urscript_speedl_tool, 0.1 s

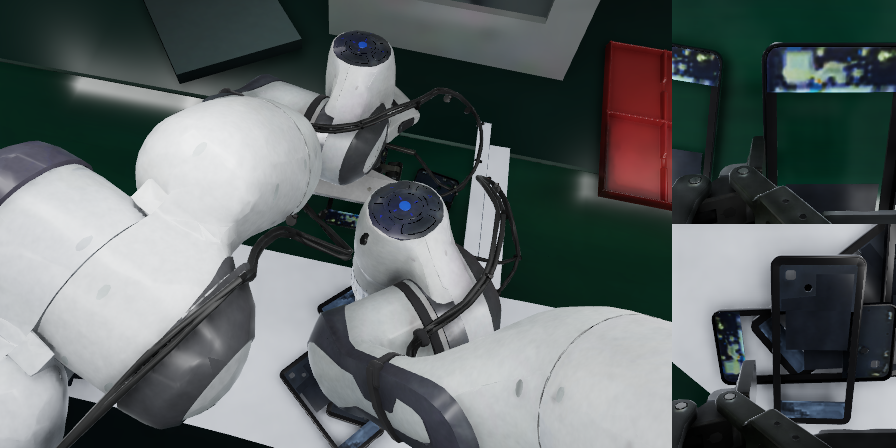R 60 835 269, 0 100 -1, -83 0 -56, 88. L 30 890 516, 1 100 0, -98 1 22, 77. Camera 947, 0 89 46, 100 0 0

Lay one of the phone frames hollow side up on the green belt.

speedl(in_tool([0.000, 0.000, 0.000, 0.00, 0.00, 0.00]), a=5) # right
rq_move(0) # right
speedl(in_tool([0.007, -0.005, 0.079, -0.03, 0.03, 0.01]), a=5) # left
rq_move(150) # left
